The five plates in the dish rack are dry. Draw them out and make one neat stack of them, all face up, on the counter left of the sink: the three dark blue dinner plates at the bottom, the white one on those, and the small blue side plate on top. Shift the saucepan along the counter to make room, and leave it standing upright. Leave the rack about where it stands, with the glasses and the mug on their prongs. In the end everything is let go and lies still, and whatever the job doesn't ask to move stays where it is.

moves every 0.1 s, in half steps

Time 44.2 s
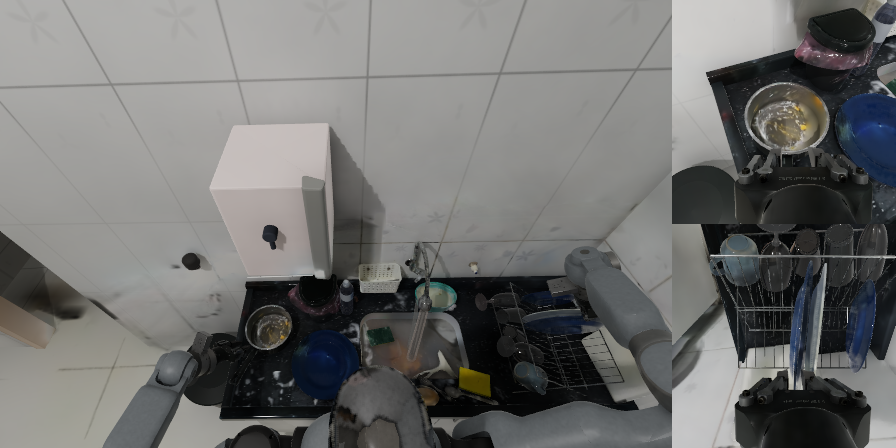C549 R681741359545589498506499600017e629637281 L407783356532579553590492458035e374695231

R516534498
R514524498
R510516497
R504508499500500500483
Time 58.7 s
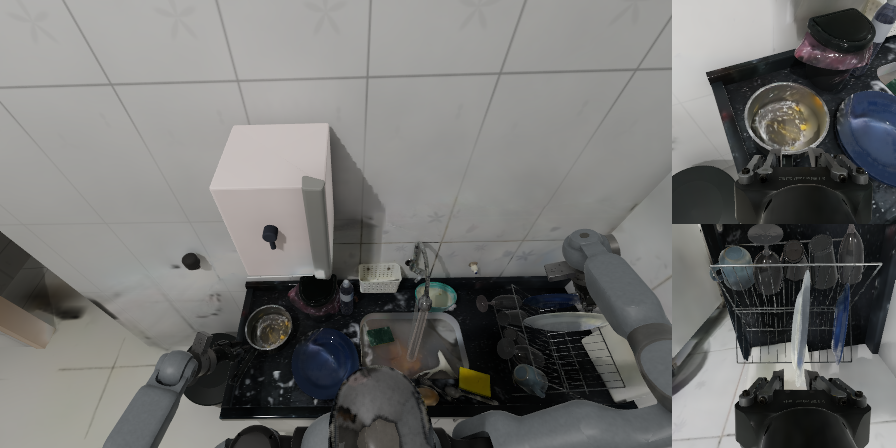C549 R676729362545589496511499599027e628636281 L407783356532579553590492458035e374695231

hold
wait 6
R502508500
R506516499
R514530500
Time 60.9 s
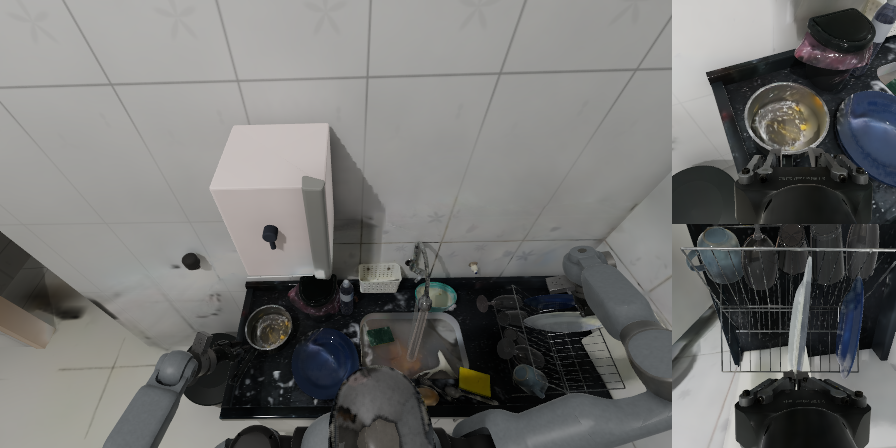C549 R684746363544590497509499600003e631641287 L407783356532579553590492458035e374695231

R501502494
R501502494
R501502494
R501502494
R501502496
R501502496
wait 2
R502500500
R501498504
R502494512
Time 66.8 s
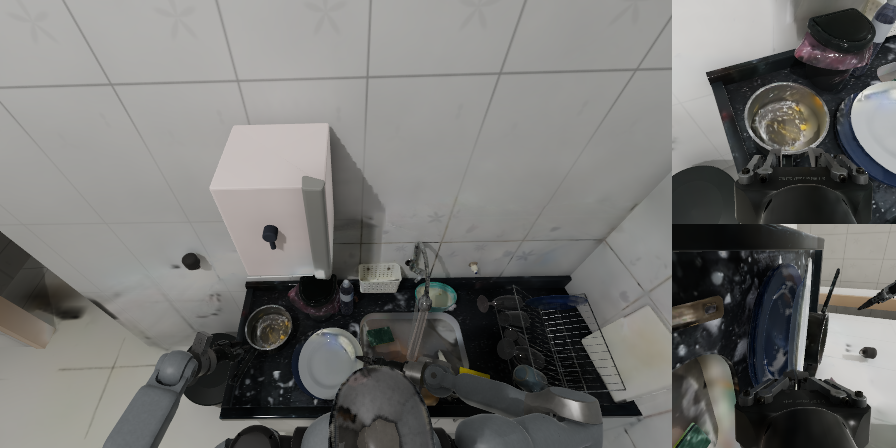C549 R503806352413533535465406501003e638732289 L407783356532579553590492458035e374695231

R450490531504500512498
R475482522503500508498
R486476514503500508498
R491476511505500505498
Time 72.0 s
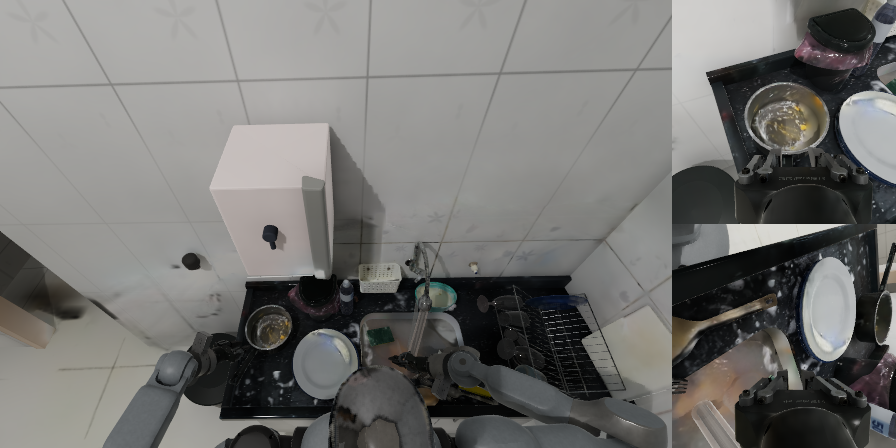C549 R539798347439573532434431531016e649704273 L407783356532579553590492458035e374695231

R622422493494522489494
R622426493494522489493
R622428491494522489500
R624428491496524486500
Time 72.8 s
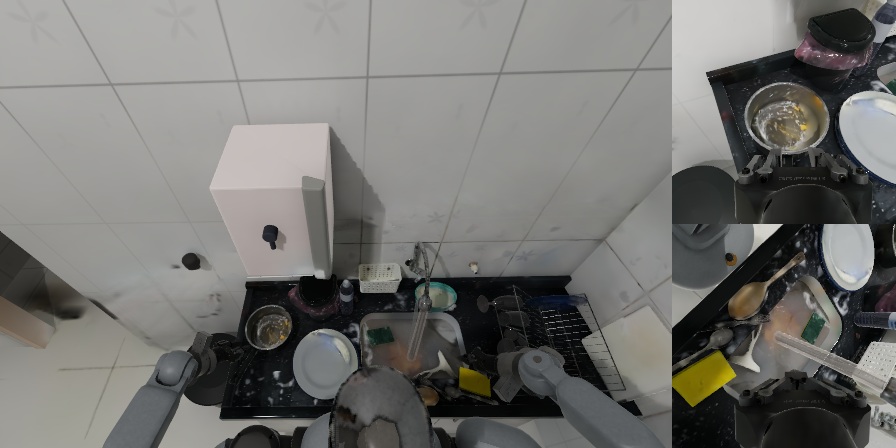C549 R590770340466585541441447561000e637658236 L407783356532579553590492458035e374695231

R630440474496528484500
R635448471496530482500e424424450
R637452471496530482500e428430464
R636464461494532483500
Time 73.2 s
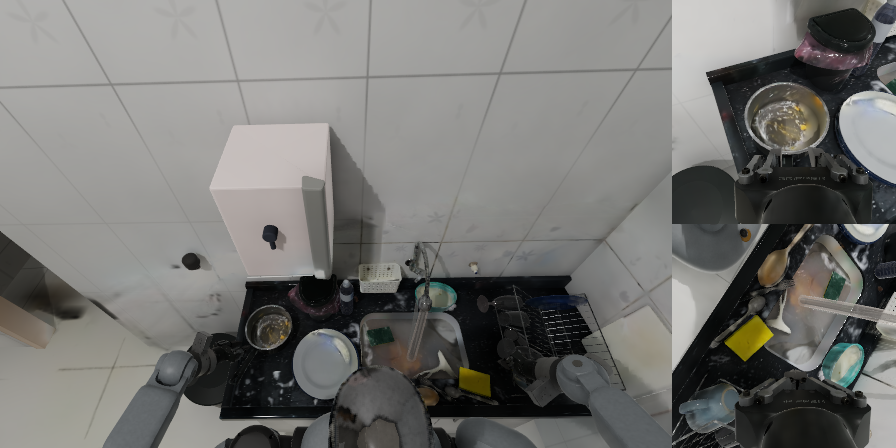C549 R617760333485589543450456574000e623644226 L407783356532579553590492458035e374695231

R640468458494532483500
R639478454492532483500
R639486452492532483500
R636498450492532485500
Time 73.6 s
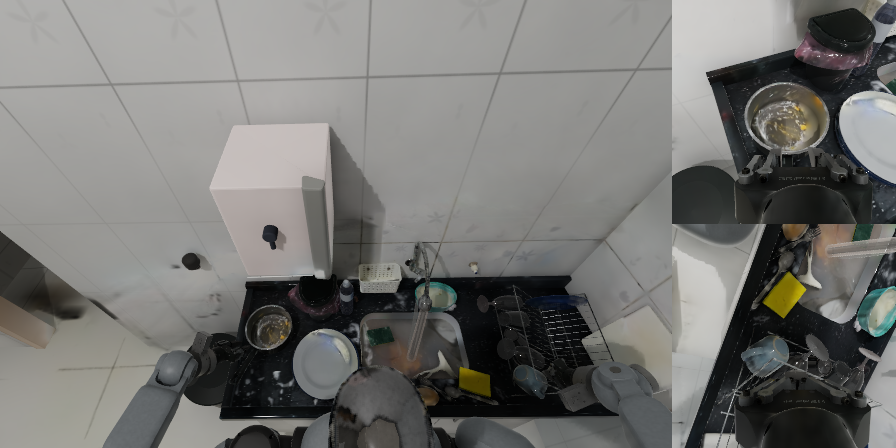C549 R645756324505592539464466587000e616638224 L407783356532579553590492458035e374695231

R638504450490534485500e496476529
R632520451490534485500e512482541
R628534450488532486500
R608556461488530490500
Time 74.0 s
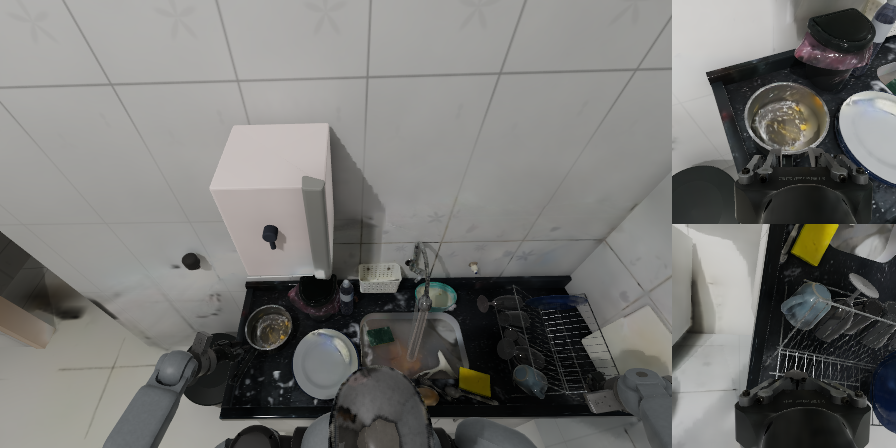C549 R672761314523593528483475595000e619636231 L407783356532579553590492458035e374695231

R595566470490528489500
R580576477493524491500
R574578481493522491500
R560576494493516495500
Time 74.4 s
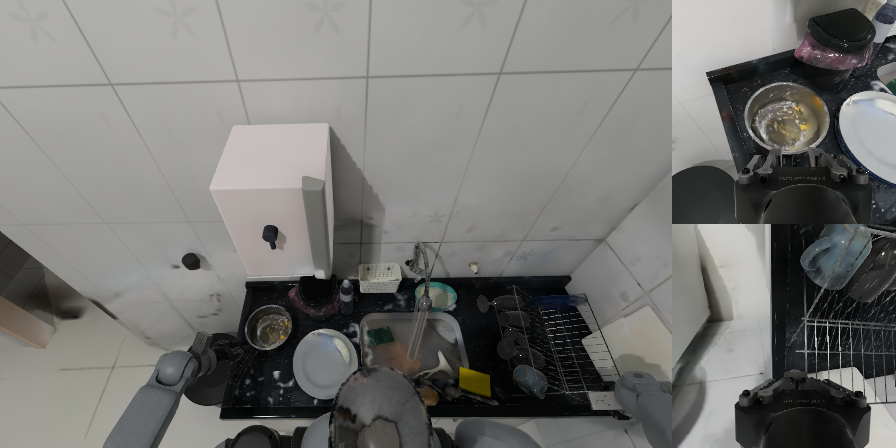C549 R689776310534592518498481598000e630644240 L407783356532579553590492458035e374695231

R547574503495512497500
R538568513498506498500e543544546
R529566518e538544543
R521546517
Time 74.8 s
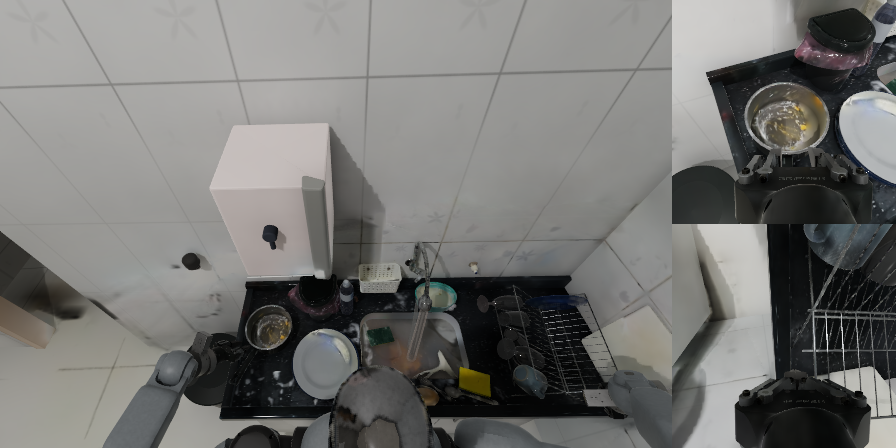C549 R696789312535592515502483599000e638652248 L407783356532579553590492458035e374695231

R512530514
R507512509
R503504506
R501500504
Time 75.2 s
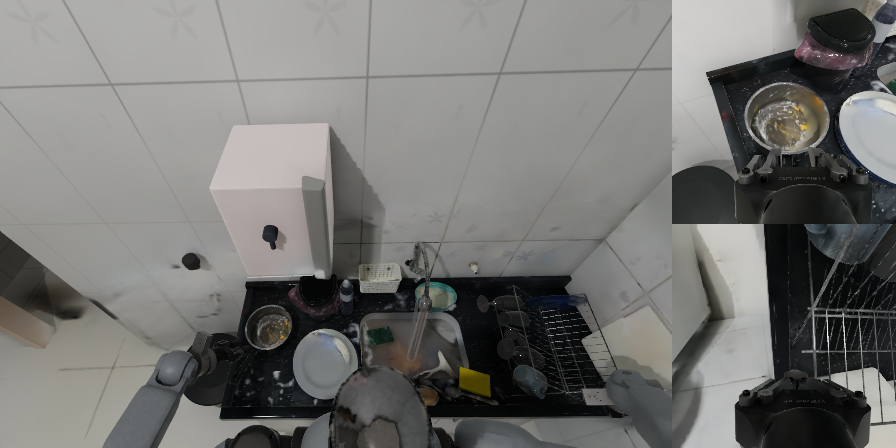C549 R698791313536592515502483599000e640655249 L407783356532579553590492458035e374695231

R499502504
R499502504
hold
hold
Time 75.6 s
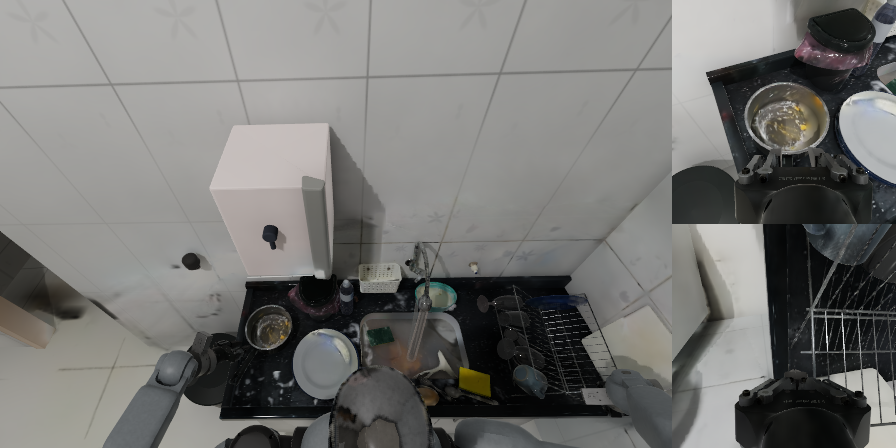C549 R697791314535592515502483598000e640655249 L407783356532579553590492458035e374695231

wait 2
R501500504
R501500508
R502500516
R505500522
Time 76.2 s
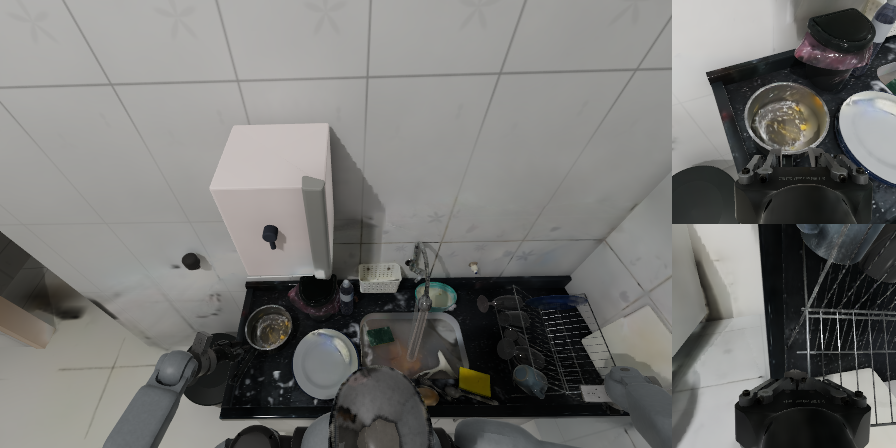C549 R698791316535592516502483598000e641657250 L407783356532579553590492458035e374695231

R506500527
R506500527
R506500527
R506498531
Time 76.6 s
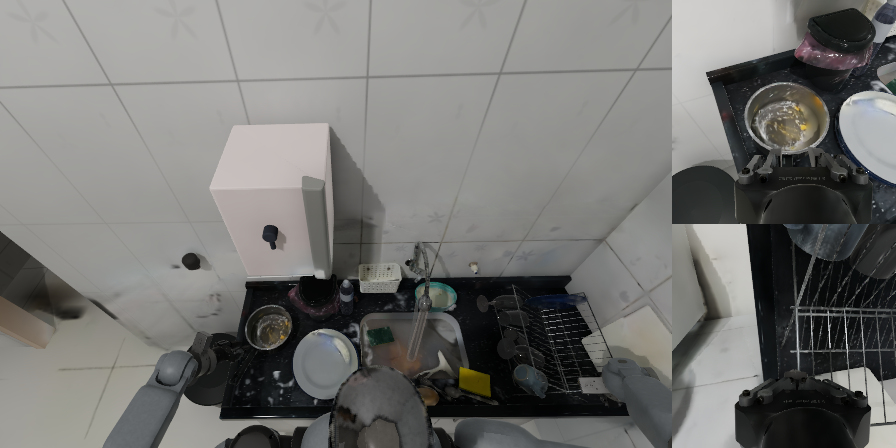C549 R699792320536592514502484599000e642660251 L407783356532579553590492458035e374695231

R500490530
R495482523
R487462510502500500514
R478442501502500500505
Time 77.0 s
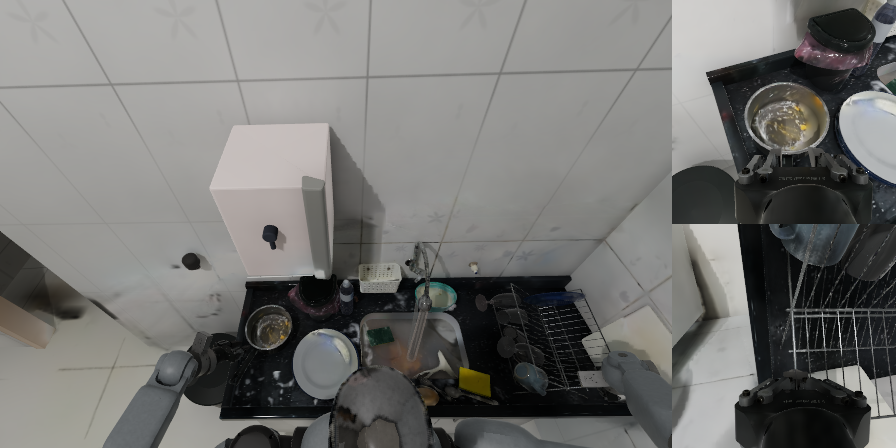C549 R698787323536592515502483599004e642659251 L407783356532579553590492458035e374695231

R475420520498502498506
R471410538493502497500
R469402567495502497508e492478515
R470402571493504495507e500486528
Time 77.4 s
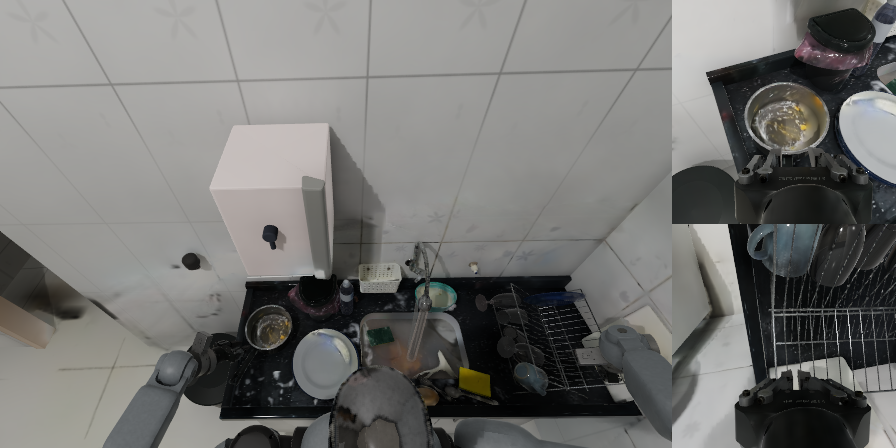C549 R692769331538592509505488599009e640654252 L407783356532579553590492458035e374695231

R472408585493502495509
R469418597493502497506
R469430607493504497508
R466438618493504497506
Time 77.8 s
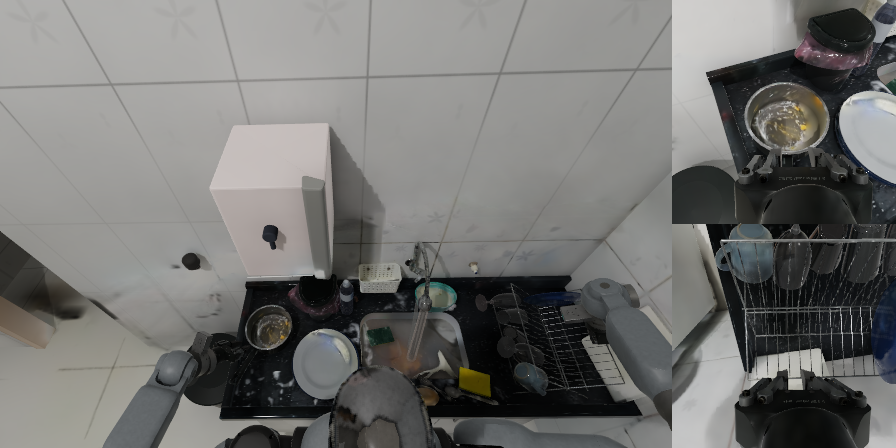C549 R686752350541591502508495600019e643658264 L407783356532579553590492458035e374695231

R466444620493504497507e481466634
R466444620491506495505e447422655
R480448616491504491505
R483466611493502493500
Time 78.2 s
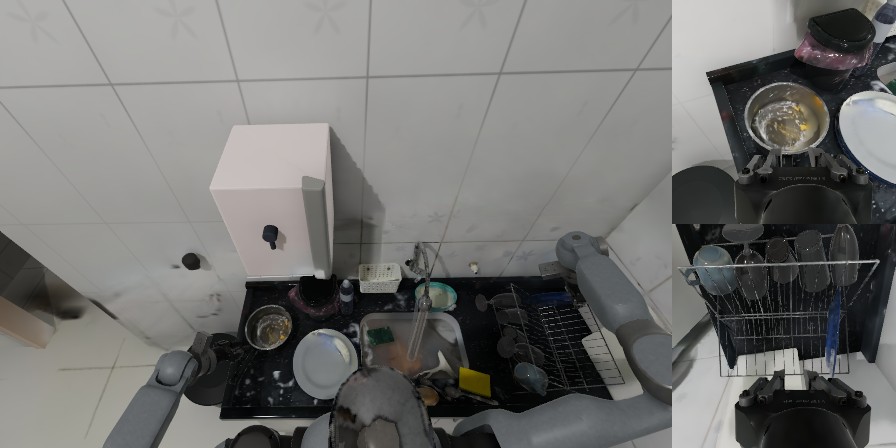C549 R680742374543590496511499599026e635651292 L407783356532579553590492458035e374695231

R494488598493502497500
R499502591e443500609
R505508562e454500577
R508502539
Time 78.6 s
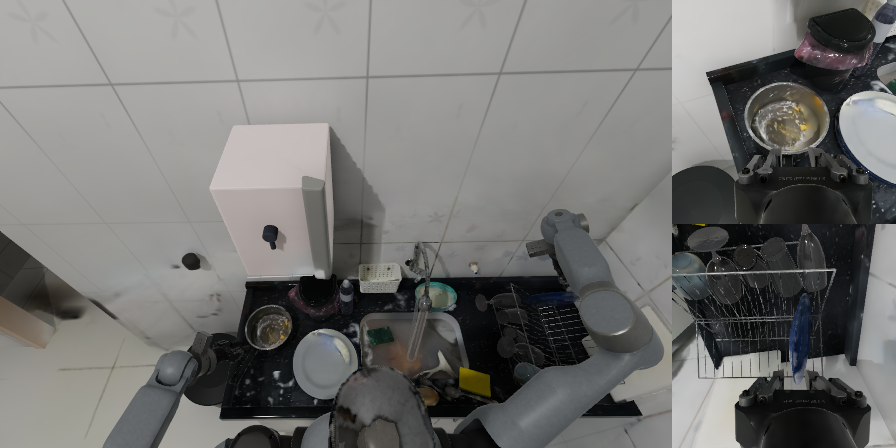C549 R679742390544590494511501599027e626650310 L407783356532579553590492458035e374695231

R506500517
R501500506
hold
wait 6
R502504498502498500500
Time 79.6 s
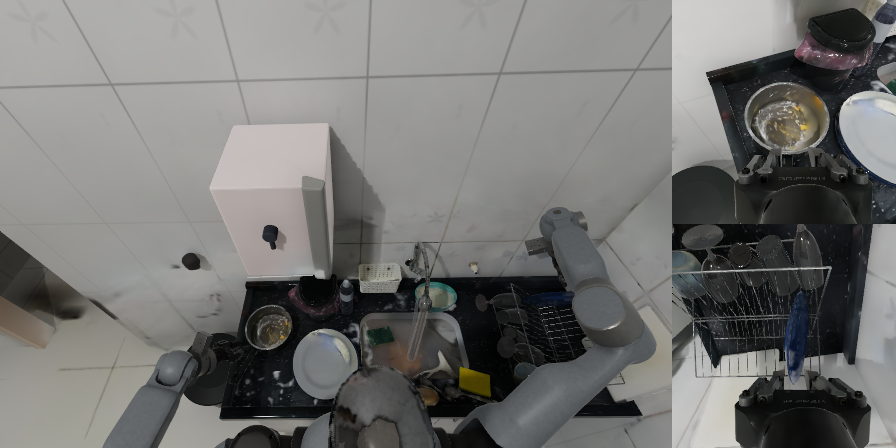C549 R679742391544590494511501599027e625651312 L407783356532579553590492458035e374695231

R505508495502496500500
R514518486502494500500
R520524481504490499500
R522534481504492499500e513496478
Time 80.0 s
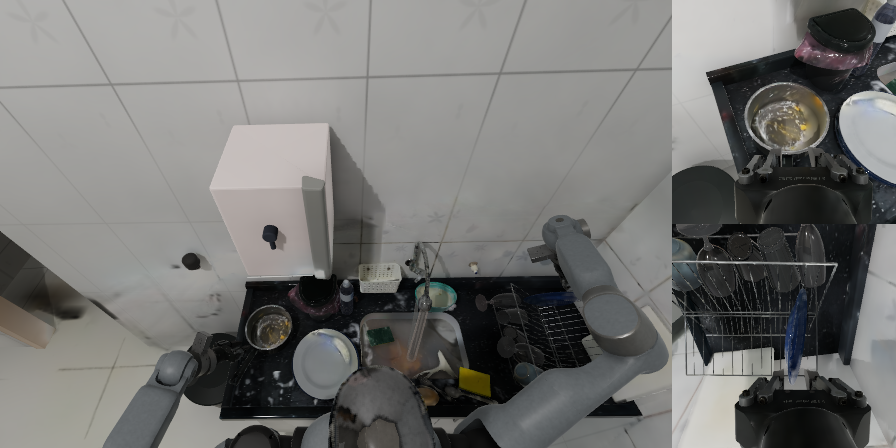C549 R682746390545589499506498600027e628651309 L407783356532579553590492458035e374695231

R520538485502496502500e507502491
R523540489
R523544495
R525544494
